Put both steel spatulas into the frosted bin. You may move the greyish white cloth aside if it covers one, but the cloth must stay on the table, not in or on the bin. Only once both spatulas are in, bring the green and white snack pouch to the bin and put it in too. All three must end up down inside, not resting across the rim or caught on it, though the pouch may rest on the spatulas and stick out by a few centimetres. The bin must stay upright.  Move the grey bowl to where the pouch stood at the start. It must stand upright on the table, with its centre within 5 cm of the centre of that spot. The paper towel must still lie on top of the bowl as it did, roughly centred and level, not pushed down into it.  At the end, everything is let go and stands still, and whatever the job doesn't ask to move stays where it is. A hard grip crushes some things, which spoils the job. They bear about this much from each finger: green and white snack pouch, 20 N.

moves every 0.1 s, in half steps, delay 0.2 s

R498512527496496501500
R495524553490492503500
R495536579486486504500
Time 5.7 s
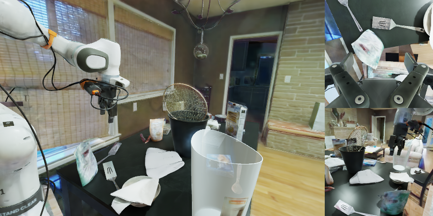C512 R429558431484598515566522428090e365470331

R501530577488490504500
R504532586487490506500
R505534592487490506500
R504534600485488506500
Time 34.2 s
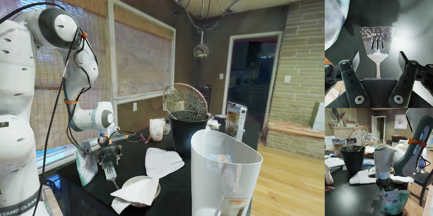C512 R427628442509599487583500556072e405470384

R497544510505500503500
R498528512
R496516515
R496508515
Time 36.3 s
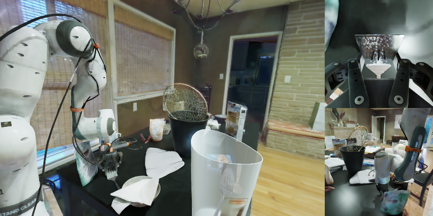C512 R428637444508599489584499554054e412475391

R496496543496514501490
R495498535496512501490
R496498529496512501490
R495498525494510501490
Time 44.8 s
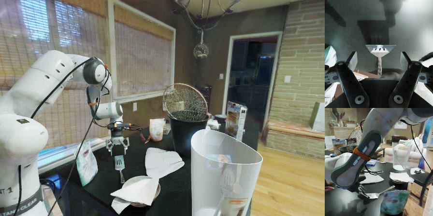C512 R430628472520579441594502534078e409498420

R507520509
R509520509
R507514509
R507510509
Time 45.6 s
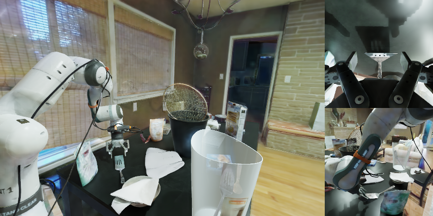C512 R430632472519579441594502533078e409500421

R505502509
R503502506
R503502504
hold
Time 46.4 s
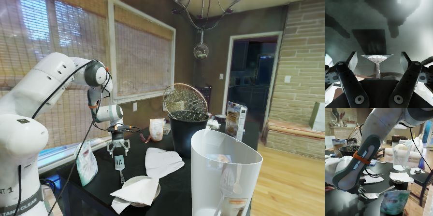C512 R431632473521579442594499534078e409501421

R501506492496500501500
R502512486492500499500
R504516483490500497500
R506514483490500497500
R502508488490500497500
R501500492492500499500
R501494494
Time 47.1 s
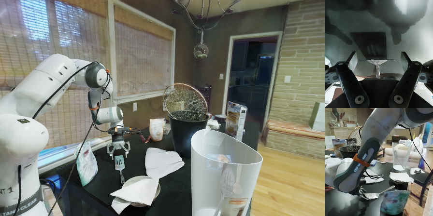C512 R431635472522577441594500534078e409503423

R501490496
R501490494496500499460
R501490494496500499460
R499494494496500499460
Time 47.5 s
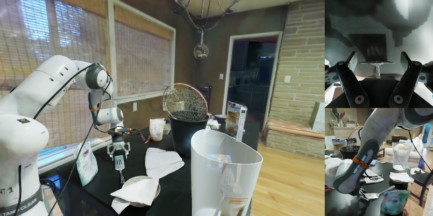C512 R432636472522577440594500534077e409504423

R499496496498500500460
R500498498500500500460
R500498498500500500460
R500498498500500500460
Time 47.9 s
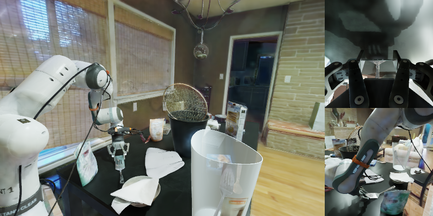C512 R432635471522576438594500534054e409504423

R500498498500500500460
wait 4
R504472497
R507444495502502500490
R523408489504504497490
R534380481508504497490
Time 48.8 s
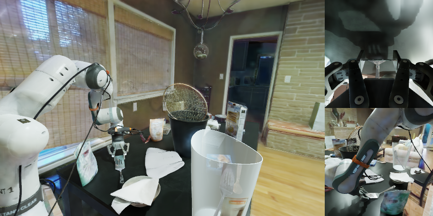C512 R432634471522575438594500534053e409503423

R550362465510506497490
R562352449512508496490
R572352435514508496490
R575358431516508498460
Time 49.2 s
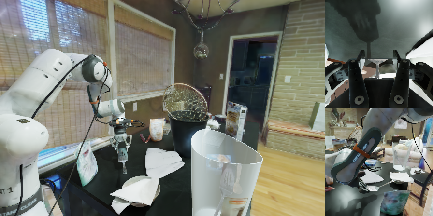C512 R438619471524576439595494531049e408495417

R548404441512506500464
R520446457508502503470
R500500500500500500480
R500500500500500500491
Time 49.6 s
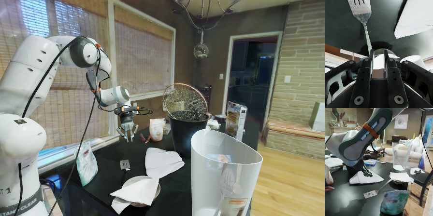C512 R450599464525578443596488526015e407483406

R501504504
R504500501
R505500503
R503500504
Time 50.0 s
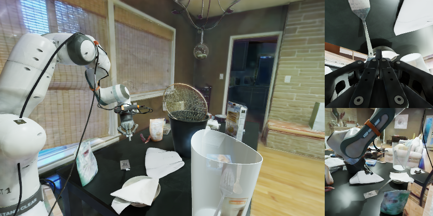C512 R450598463525578443596488526000e407481404

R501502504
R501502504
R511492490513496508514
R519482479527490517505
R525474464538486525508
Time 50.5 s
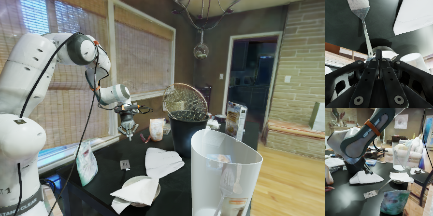C512 R451598463525578443596487525002e407481403

R523464446545486532500
R517462433549486534512
R510466428551486533507
R504474427551488533513
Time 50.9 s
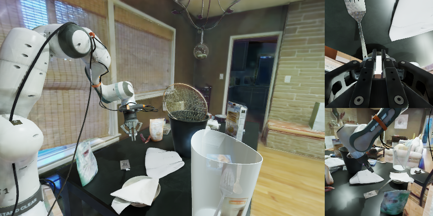C512 R456595461520588456596493529012e407475394

R500482425551488531508
R500494425553490529516
R499500423552492527510
R497516418554494525516
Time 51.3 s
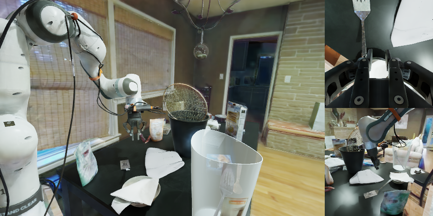C512 R460592453505598479595502532028e402468378

R494528412555496521508
R486546415548500513506
R482556418541502506500
R480560428535502503500
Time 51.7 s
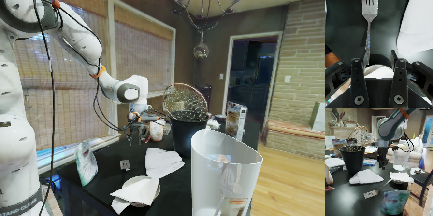C512 R461595442491600503593508535045e398465368

R483544448526502498500
R486540460520502495500
R488534471515504492500
R489534477513504492500
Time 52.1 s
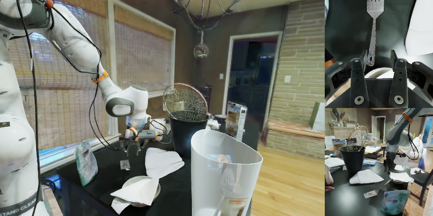C512 R458604433486597518594507535045e397464365

R489532479511502492500
R493530481507502493500
R498528482505502493500
R502526484505502493500
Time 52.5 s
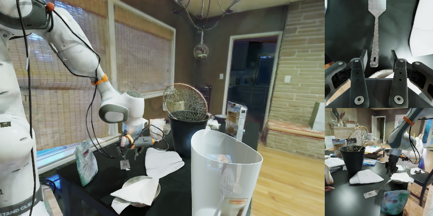C512 R456608430487597523594504533045e397464365

R504526483505502493500
R504526483505502493500
R503526481503502494500
R504520483503502494500
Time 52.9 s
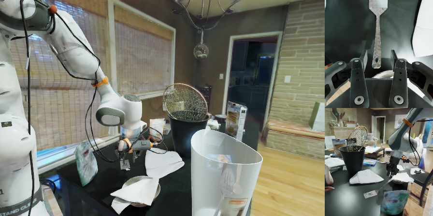C512 R455611429488596525594503533045e398464366

R506516485501502494500
R506510487501500494500
R508508487
R509508489
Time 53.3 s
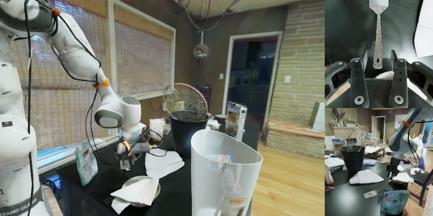C512 R454613429489596526595502532045e399465367

R509508489
R505506489
R503504492
R501502496
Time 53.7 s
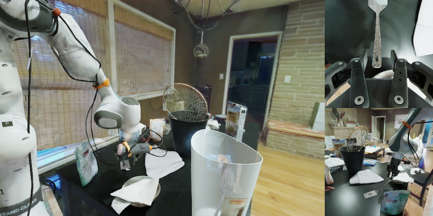C512 R455614428490596526595501533045e399465367

hold
hold
hold
R497516506
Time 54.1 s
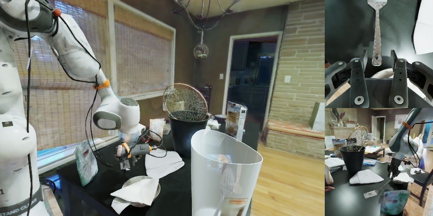C512 R455614427491596526595500533045e399465367

R495530511
R495540511
R497538510
R502534514
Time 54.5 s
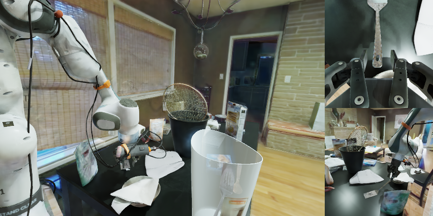C512 R454616427491596527595499532045e400465369

R504528518
R504524518
R504522518
R504518518
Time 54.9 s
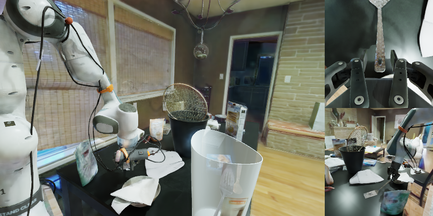C512 R453620427491596526595500532045e403466373

R504518518
R504518518
R504514518
R504510516
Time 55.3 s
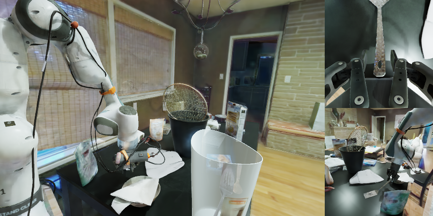C512 R453623428491596526595500532045e405468376

R504506516
R504502514
R504500514502500502460
R504500514502500502460
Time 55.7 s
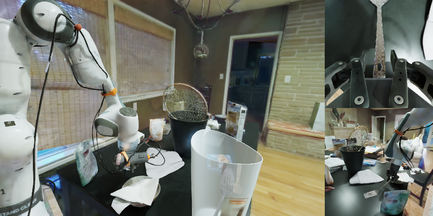C512 R453625428491596526595500532045e406468378

R504500512502500502460
R501502506500500502469
R500502502500500502479
R500500500500502502481
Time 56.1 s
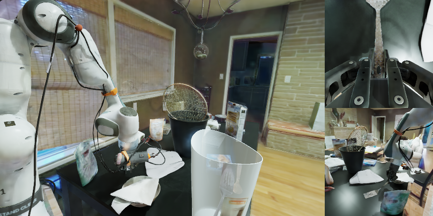C512 R454625430491596526595500532020e406468378

R500500498500502502482
R500500498500502502482
hold
hold
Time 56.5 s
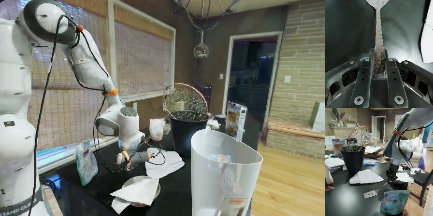C512 R454625430491596526595500532018e406469379

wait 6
R500490500
R500482500
R500474500
R500466500
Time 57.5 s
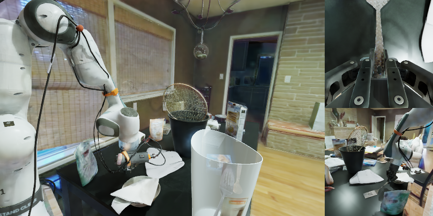C512 R454625430491596526595501532018e407469379

R500468498
R499472496
R499478492
R496482488
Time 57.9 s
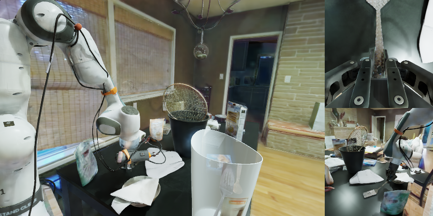C512 R454623431490596526595501532018e406468378

R496484488
R495486491
R495488493
R495494497
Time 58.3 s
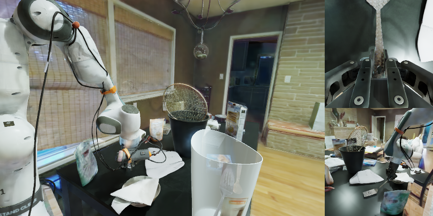C512 R455622431490596526595501532018e405468376

hold
hold
hold
R501504504
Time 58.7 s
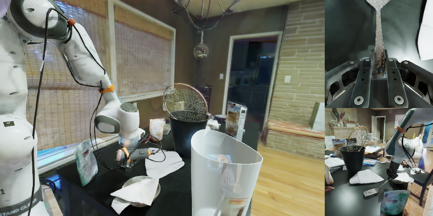C512 R454620430491596527595500532018e403467374

R501504504
R501504504
R501504504
R500504502
R502504502
R502504502
R504504501
R504504501
R513472494500500498490
R522440487499498496490
R540402470501498494490
R551370457503498492490
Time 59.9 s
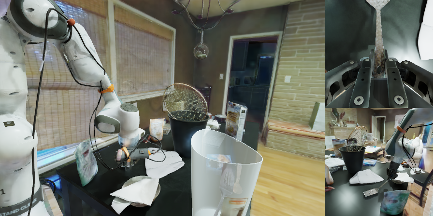C512 R454620429491596525595500532018e403466373

R562354439505498489490
R566350426504496487490
R569356418504496485490
R571364417504496483490
